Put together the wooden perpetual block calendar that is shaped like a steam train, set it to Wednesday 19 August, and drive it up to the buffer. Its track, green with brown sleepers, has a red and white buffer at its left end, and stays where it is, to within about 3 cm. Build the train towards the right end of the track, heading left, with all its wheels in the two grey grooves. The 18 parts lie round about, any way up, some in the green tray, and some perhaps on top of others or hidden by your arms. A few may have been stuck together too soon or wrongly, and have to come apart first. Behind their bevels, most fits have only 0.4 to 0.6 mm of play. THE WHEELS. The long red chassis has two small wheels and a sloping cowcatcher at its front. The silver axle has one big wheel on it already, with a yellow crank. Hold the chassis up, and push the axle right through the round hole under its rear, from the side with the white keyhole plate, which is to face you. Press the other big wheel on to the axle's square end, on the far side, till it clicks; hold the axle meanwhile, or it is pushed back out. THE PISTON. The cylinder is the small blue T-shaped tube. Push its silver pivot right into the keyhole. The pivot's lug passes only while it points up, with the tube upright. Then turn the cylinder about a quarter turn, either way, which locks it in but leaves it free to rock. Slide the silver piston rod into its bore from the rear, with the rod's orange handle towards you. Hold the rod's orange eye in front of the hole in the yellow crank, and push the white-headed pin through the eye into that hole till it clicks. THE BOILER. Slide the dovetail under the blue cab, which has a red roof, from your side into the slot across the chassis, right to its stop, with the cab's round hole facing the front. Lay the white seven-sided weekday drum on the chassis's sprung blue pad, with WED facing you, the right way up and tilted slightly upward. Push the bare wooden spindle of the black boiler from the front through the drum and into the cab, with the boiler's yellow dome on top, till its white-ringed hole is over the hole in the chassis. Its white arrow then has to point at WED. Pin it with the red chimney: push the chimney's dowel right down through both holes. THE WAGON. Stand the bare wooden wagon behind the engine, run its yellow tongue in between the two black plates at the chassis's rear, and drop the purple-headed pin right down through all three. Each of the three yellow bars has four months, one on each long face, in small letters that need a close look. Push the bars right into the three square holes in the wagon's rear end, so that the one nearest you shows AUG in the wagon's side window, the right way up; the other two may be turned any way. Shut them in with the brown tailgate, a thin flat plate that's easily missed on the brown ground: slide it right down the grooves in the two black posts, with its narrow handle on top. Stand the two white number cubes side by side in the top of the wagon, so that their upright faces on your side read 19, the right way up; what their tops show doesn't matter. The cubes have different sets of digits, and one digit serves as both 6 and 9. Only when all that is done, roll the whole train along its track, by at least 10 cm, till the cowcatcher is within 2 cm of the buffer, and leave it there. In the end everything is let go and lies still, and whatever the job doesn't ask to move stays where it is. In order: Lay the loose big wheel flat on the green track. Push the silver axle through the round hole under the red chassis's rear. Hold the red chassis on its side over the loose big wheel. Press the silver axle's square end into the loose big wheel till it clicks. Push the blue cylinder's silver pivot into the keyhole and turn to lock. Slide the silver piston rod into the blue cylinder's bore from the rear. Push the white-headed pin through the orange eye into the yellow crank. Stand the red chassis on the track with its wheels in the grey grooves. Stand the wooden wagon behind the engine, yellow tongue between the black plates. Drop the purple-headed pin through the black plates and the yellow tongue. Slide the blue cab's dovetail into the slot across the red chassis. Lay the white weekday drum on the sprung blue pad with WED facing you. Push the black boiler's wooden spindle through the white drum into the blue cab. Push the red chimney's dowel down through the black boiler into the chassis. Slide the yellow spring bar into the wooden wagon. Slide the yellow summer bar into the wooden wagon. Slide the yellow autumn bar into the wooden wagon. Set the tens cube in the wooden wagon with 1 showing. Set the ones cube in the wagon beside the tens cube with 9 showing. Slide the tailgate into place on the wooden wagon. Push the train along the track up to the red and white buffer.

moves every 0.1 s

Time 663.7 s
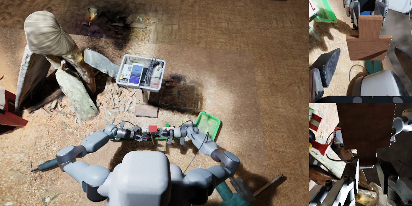C567 R495821322400498495504415448025e608770262 L497826316598513483503414450076e378765269

L507501496
L508501496
L507501496
L504501497
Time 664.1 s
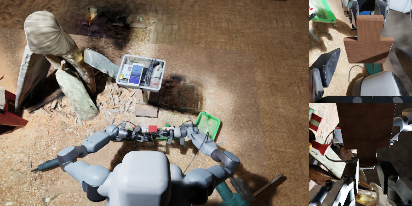C567 R495821322400498495504415448025e608770262 L499826316598513483503414450076e378766269

L501501498
L501501499500500500460
L501501499500500500460
L500500499500501500460
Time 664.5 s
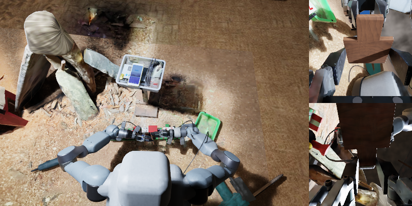C567 R495821322400498495504415448025e608770263 L499827316598513483503414450058e378766269

L500500499500501500460
L500501499500500500460
L501501499500500500460
L500500499
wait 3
R500500500500500500514
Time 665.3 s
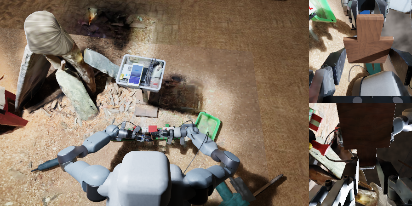C567 R495821322400498495504415448026e608770263 L499827316598513483502414450058e378766270

R500500500500500500514
R500500500500500500512
hold
hold
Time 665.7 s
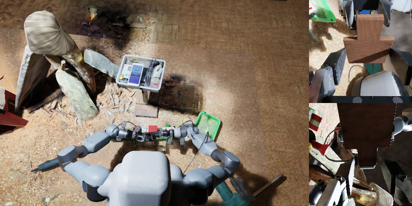C567 R495821322400498495504415448038e608769262 L499827315598513483502414450058e378766269

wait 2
R507500500
R513500501
R513502502
R511502502
